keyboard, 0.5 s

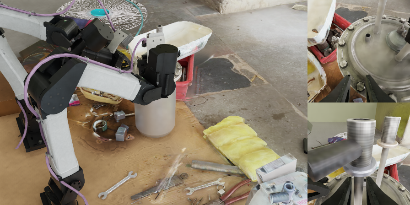R -12 561 1035, -20 5 98, 98 -5 20, 17. L -83 603 1058, 67 54 51, 60 1 -80, 19. Camera 859, 0 58 82, 100 0 0

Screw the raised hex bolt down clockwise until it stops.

R> x17 L> f4
